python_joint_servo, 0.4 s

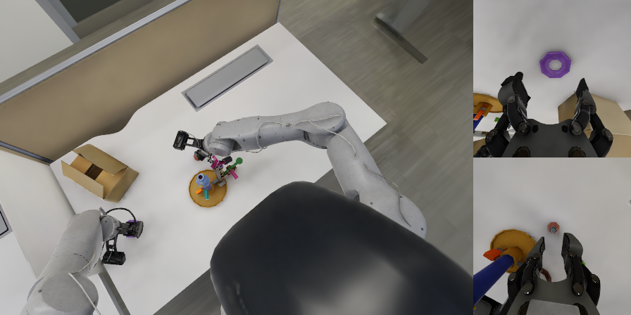R joints -4 -64 -13 -78 -3 16 40, 536 -45 96, 40 31 -86, 62 -78 1, 34. L joints -23 -67 79 -73 152 21 27, 452 357 58, 0 1 -100, 66 75 1, 93. Camera 189 17 1007, 24 -18 -95, -61 -79 0
right.servo_j([-0.075, -1.113, -0.230, -1.357, -0.058, 0.283, 0.691])
right.gripper.move(0.034)
left.servo_j([-0.409, -1.162, 1.382, -1.271, 2.646, 0.362, 0.473])
left.gripper.move(0.093)

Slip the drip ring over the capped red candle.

right.servo_j([-0.075, -1.113, -0.231, -1.360, -0.058, 0.283, 0.692])
right.gripper.move(0.033)
left.servo_j([-0.364, -1.160, 1.376, -1.224, 2.634, 0.368, 0.469])
